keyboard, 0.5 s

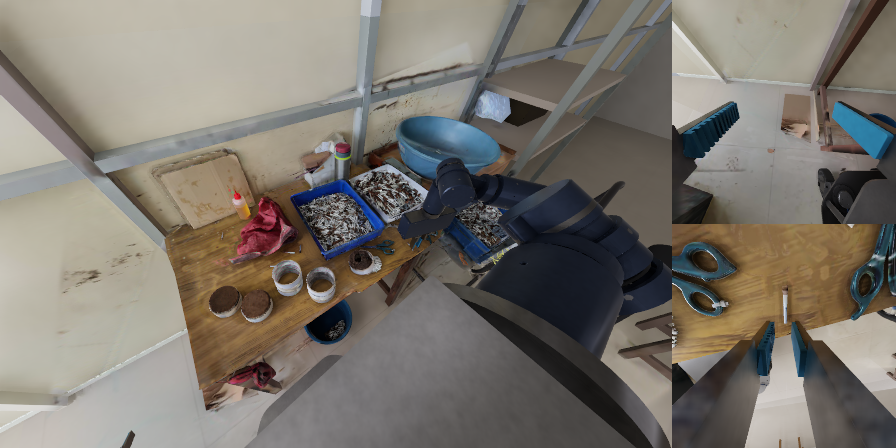R 281 616 441, 0 100 -1, 95 0 31, 16. L -543 764 -78, -44 69 57, 78 -1 62, 92. Base. Head -38 50. Camera 656, 1 76 65, 100 -1 0

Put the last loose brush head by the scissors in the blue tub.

R> a1 f12 w10 z7
